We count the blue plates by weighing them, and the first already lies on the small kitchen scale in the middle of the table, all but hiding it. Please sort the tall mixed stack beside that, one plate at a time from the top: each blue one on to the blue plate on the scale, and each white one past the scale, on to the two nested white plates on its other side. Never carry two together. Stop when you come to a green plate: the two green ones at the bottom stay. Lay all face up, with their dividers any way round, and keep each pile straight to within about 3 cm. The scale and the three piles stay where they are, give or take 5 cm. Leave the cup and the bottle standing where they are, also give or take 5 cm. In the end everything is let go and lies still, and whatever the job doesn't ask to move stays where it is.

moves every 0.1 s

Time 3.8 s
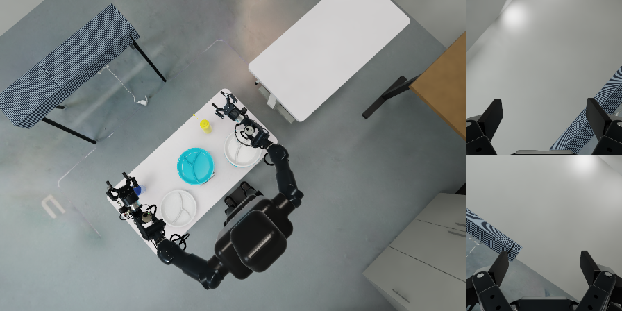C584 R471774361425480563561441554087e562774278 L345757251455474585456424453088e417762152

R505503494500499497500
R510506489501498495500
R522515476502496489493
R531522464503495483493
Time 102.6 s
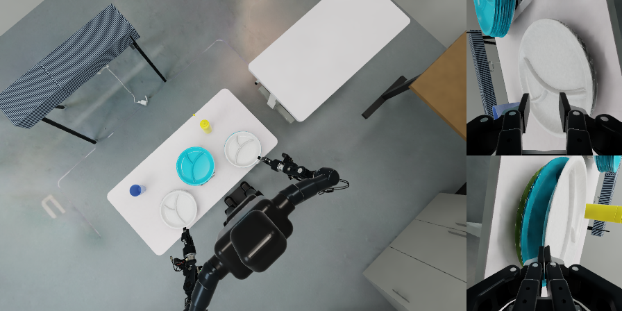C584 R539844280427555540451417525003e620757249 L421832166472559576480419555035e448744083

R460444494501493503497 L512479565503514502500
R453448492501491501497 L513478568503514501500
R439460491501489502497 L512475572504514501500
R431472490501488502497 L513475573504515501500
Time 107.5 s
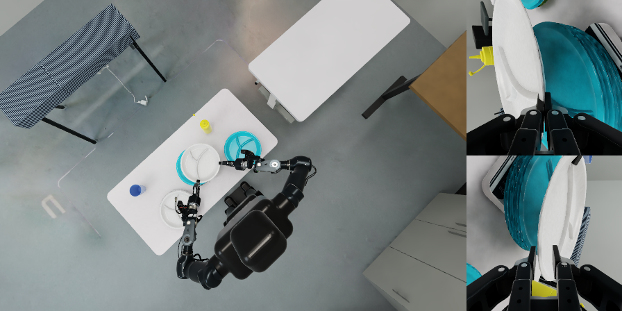C584 R476823269413549509451413503023e593778265 L440826241508554584506416553004e434781126

R549505504499506498500 L479501449500489500497
R560517506499509497493 L476505436499488500497
R563524507499510496493 L476505432498487500497
R565529508499511496493 L475505430498487500497
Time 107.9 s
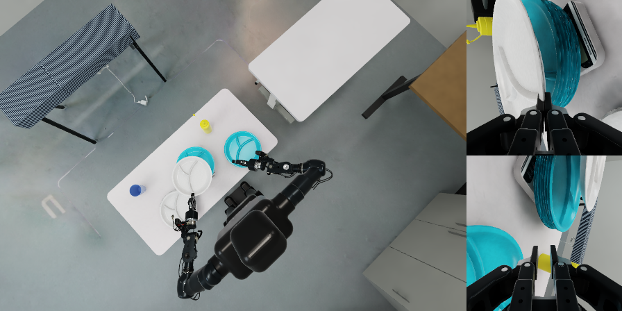C584 R500828272416551520451414511017e610766259 L431825216493552585496415552004e438771104

R564528508499511496500 L476505430498487500497
R566530508498511495500 L476509429497487500497
R565529508498511496500 L478512429497487500497
R562528508499511496500 L479522431497487500497
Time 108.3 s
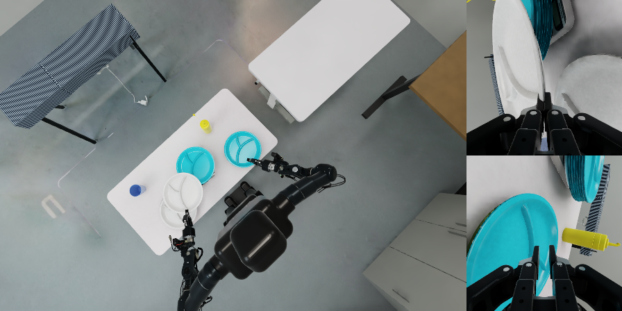C584 R525838276422554532450416520015e618758253 L422828190478552582486415550004e443757090

R559526508499511496500 L479531433497488500497
R548521506499509497500 L482539442497490500497e511498494
R539517504499506498500 L484542451497491500497
R525511503499504499500 L489540466497493499497
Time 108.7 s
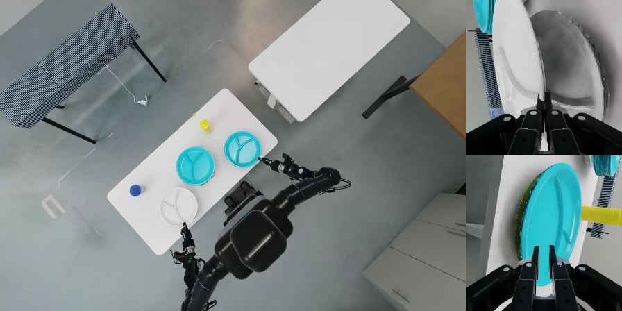C584 R542846279427556539450417526015e620756249 L415843168468556577479417551004e448756087

R516508502499503499500 L491535479497495499497
R506503501 L494523492498498499497
R503501500 L495514497
Re502501494 L496506500
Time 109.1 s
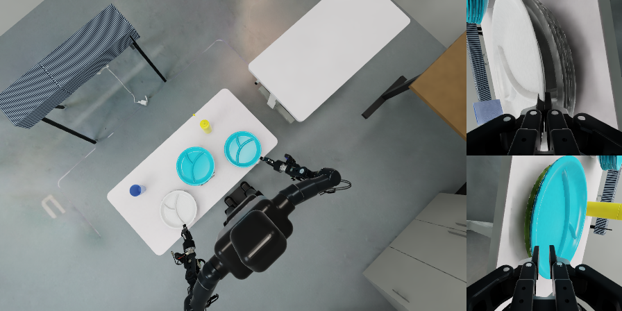C584 R545847279428557540450418527015e621756248 L414851164466558574476418553004e450761089

Re502501494 L498503500
hold
hold
hold
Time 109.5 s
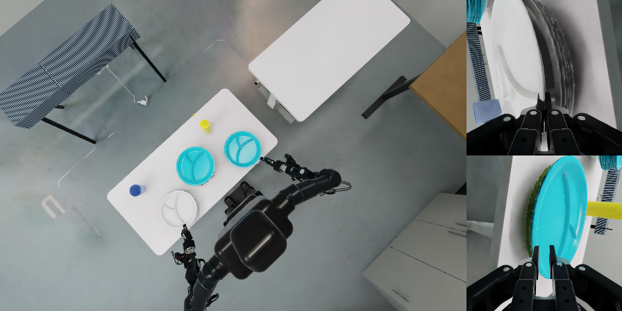C584 R545847279428557540450418528015e621756246 L413852164466558574476418553004e450761089

hold
hold
hold
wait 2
R499512500 L499500499499499500514
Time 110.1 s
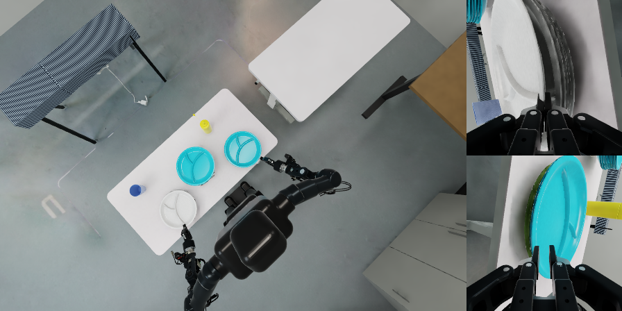C584 R545848279428557540450418527015e621757246 L413852164466558574476418553004e450761089

R498523500 L500500499499499500508
R493520504 L501497497500500500508
R488512507 L503497493
R490505506 L505493490500500500505
